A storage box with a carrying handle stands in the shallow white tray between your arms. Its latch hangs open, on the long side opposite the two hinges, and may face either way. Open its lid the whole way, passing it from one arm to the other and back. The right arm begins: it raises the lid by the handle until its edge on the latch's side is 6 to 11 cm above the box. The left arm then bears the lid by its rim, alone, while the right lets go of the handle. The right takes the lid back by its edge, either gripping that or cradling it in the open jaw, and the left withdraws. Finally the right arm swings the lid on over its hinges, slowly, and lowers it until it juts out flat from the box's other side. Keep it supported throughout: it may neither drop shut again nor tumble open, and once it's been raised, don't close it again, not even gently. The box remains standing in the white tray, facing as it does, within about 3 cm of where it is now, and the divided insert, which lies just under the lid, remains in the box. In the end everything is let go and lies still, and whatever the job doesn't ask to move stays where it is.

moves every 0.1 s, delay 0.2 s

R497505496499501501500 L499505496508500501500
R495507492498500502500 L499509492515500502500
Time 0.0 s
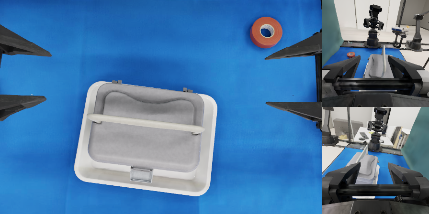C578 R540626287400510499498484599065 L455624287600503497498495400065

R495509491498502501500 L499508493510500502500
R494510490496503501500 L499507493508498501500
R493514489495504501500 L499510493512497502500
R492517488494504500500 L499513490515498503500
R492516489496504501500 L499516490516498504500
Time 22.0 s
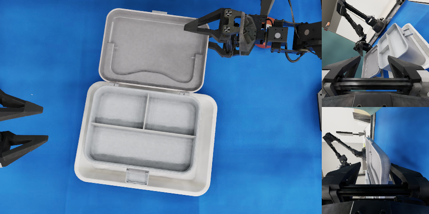C578 R514667324404526514526596502064 L450642272599515507491582444064

R498504503492500502500
R498503502493500502500
R499504502494500502500
R498505503498500503500
R498508502
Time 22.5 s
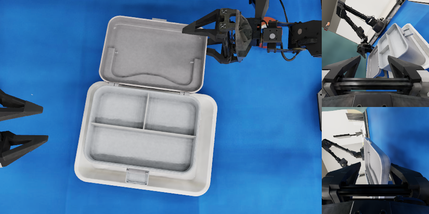C578 R513673323405528510527595487064 L450642272599515507491582444064

R512500501502500502500
R525491499502500502500
R534483499502500502500
R533477498503500502500
R528477498502500502500
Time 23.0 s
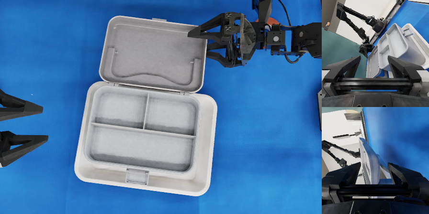C578 R518676323404528509527595485064 L450642272599515507491582444064

R519484498
R511484499
R507482499
R505481500
R505484500
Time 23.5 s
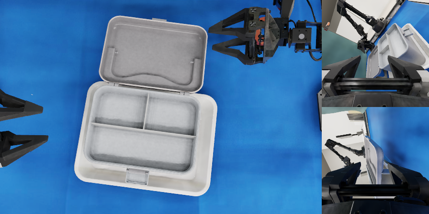C578 R527669323404527509525596485064 L450642272599515507491582444064

R504485500
R504486501
R504487501
R504487501
R504488500
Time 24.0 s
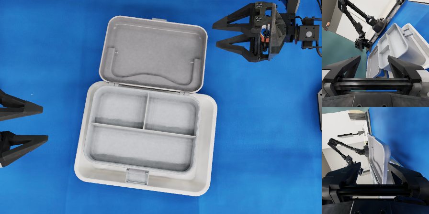C578 R528664322404527509525596485064 L450642272599515507491582444064

R503491501
R502494501
R502495501
R502495501
R501494501
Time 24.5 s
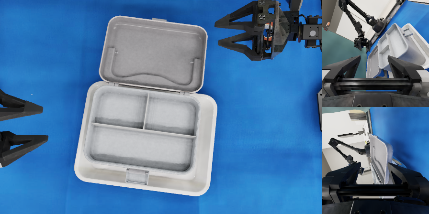C578 R528662322404527509526596485064 L450642272599515507491582444064

R502495501
R502495501
R501495501
R501495502
R502495501
R502496500
R501495501
R501495501
R502495501
R502495501
R501495501
R501495501
R501495501
R501495500
R501495501
R501495501
R501494502503501502500
R502497501
R501497500
R501498499
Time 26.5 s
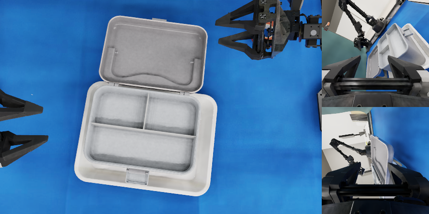C578 R529662323404526510525596486064 L450642271599515507491582444064

done
